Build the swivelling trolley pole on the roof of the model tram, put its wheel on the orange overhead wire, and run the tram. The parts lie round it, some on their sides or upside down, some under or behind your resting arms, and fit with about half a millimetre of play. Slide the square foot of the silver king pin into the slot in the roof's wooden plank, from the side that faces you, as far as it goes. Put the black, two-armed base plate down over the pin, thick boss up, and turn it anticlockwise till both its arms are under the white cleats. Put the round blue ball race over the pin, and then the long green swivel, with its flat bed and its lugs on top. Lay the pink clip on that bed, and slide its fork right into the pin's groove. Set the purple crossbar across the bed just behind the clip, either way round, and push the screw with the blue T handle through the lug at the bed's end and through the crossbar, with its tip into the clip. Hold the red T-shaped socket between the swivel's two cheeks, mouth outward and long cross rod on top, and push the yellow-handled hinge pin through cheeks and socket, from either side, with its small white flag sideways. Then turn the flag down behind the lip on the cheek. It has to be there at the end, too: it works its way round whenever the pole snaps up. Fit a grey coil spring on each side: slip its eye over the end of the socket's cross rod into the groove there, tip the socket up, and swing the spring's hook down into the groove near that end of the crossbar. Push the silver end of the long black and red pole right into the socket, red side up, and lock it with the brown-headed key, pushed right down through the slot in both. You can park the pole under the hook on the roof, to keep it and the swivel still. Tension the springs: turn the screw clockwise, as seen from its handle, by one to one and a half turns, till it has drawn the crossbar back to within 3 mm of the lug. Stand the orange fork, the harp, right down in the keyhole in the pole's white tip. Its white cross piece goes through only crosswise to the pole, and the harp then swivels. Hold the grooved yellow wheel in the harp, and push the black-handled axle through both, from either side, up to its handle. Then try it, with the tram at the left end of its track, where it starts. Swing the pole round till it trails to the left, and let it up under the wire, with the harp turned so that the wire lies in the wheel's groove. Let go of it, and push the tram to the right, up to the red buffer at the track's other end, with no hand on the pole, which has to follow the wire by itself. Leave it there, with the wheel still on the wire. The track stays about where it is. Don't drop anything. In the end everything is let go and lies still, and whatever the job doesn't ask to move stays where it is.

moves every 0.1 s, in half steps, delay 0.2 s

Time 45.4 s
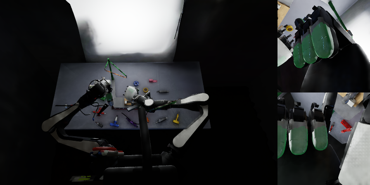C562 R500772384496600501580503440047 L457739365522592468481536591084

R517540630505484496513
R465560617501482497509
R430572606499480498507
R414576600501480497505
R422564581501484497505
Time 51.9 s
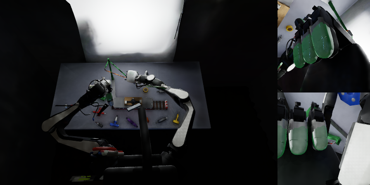C562 R497792430499600500592501462041 L457739365522592468481536591084

R560432416501478502490
R575416407503476501490
R584414405502478499490
R569416403504474498490
R549418396504468500490
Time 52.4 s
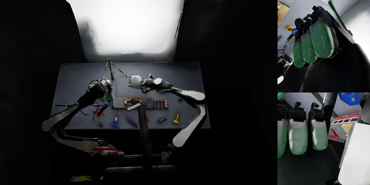C562 R503782413499600500597501476041 L457739365522592468481536591084

R486442402503460501490
R431464410503454501490
R406484434503458501490
R399494443501462502490
R423500463500474500490
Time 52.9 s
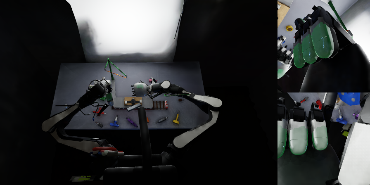C562 R506767390499600502600501506041 L457739365522592468481536591084

R445502473500482500490
R471500488501490502490
R488500497
hold
hold
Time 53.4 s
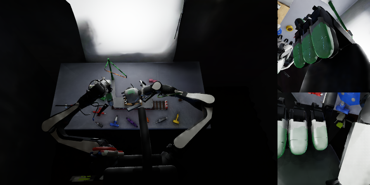C562 R492766382498600502597501524041 L457739365522592468481536591084

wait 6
R501506497499504498490
R503510497497506499490
R503510497
R502508495
R498504496
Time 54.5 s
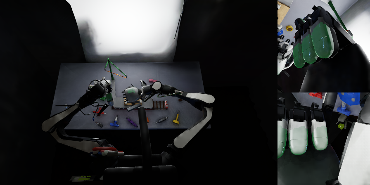C562 R492767383498600502598501521041 L457739365522592468481536591084

hold
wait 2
R498498496
R498500496
R498500496
hold
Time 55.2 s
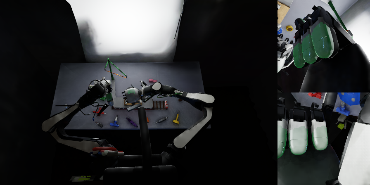C562 R492768382498600501598501521041 L457739365522592468481536591084

hold
hold
R499500498
R500500500
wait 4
R501506502
R499510503
R501514502
R501516502
R500516500
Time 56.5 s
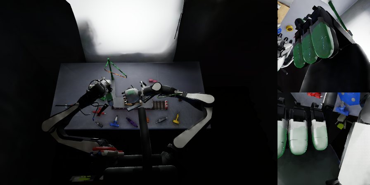C562 R492769382498600501598501521041 L457739365522592468481536591084

R500516500
R499514503
R499516503
R499516503
R500516500
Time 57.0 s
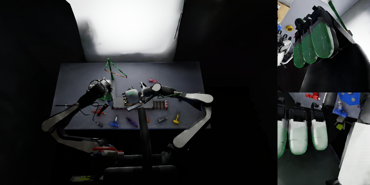C562 R493772382498600501598502522041 L457739365522592468481536591084

R501516502
R501514502
R499516503
R499516503
R501516502
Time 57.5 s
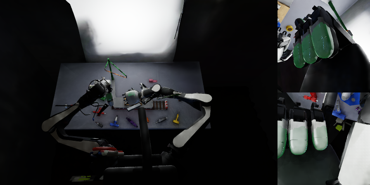C562 R492775382498600501598502522041 L457739365522592468481536591084

R501514502
R501516502
R499516503
R501516502
R499516503
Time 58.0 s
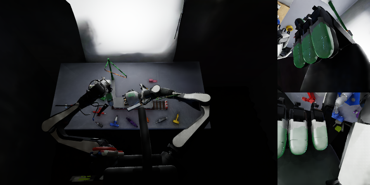C562 R492779382498600501598502522041 L457739365522592468481536591084

R501516502
R501510502
R501506502
R501506502
R500506500
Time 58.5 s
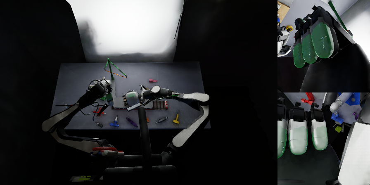C562 R492781382497600501598502521041 L457739365522592468481536591084

R500506500
R500506500
R500500500
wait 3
R500500500500500500515
R500500500500500500515
R500500500500500500513
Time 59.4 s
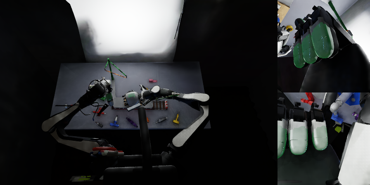C562 R492781382498600501598502521041 L457739365522592468481536591084

R500500500500500500507
R500498500498500501505
R500498500499500503505
R500498500501500502505
hold
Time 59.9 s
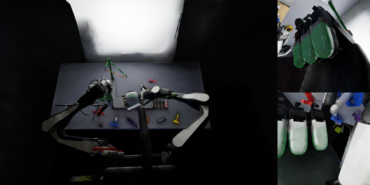C562 R492781382498600501598502521045 L457739365522592468481536591084

hold
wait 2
R500476500 L491514508502506506500
R503452501 L479526518507512510500
R529420503503498497514 L463548535512520519496
R560404507504500494514 L448562546517526525500
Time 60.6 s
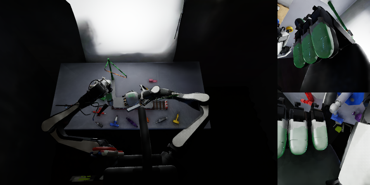C562 R492780382498600500598502521046 L456741367518593469483534592084

R590402512505502491526 L441572549517530530493
R608406513504504489522 L440576548518532532494
R619418510504504489524 L441578549518532532491
R625428507503504488517 L444578548517534530493
R636452507501506487519 L442578549516534532491
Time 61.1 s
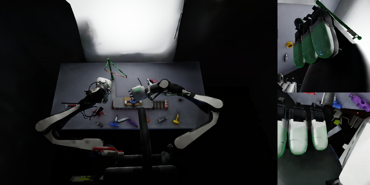C562 R507759382505600499598496521066 L445756379489598484502516599080

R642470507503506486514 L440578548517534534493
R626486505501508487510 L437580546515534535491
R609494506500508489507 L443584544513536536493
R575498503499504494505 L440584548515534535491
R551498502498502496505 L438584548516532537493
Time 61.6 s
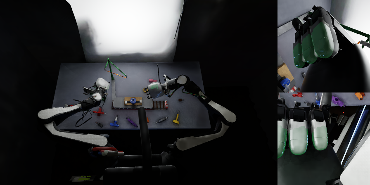C562 R535751382516599499597484519083 L431772392462592509526502596068

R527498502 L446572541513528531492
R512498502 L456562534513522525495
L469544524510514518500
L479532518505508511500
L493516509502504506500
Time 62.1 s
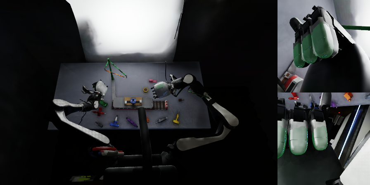C562 R543750382518598498597482518084 L419788402446578531549499587058

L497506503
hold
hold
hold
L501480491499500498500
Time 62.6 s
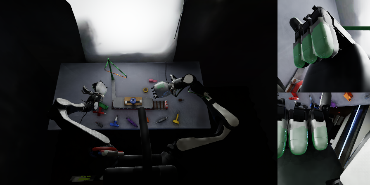C562 R544750382518598498597482518085 L418791403444576534551499586058

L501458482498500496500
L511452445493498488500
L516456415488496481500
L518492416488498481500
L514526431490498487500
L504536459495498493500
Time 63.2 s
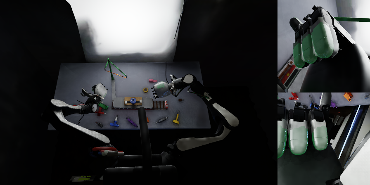C562 R544750382518598498597482518085 L422785392452583529551499586058

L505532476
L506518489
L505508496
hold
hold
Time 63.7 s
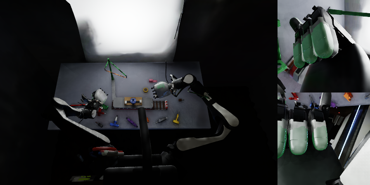C562 R544750382518598498597482518085 L423791385456586525549500587058

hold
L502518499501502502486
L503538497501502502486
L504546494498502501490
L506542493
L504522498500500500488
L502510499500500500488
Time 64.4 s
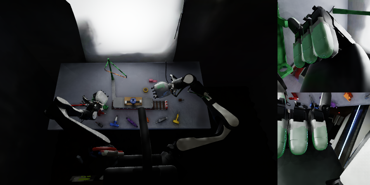C562 R544750382518598498597482518085 L423796384455586526550500587045

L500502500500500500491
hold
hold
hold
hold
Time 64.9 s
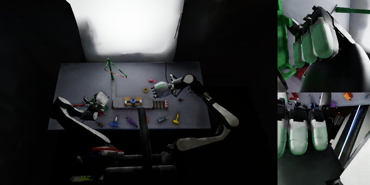C562 R544750382518598498597482518085 L424798384456586526550500586034

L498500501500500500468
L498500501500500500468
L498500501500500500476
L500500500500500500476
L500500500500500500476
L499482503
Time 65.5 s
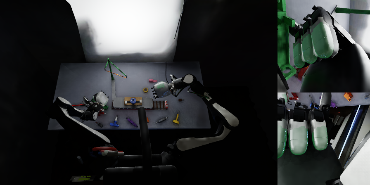C562 R544750382518598498597482518085 L424798384455586526550500586027

L499466503
L496456502
L498450505
L498466505
L499482503
L501492502
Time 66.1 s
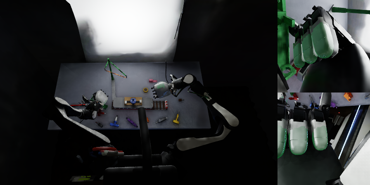C562 R544750382518598498597482518085 L423793384455586525551501586027

L503496501
hold
hold
hold
hold
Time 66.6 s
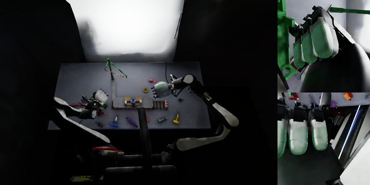C562 R544750382518598498597482518085 L424791384456586525551501586027

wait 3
L520488496499508503490
L542476491499516503490
L579456481494528502490
L600442475491536504490
L616430472489542500490
L617428469488544498490
L614428471490548498490
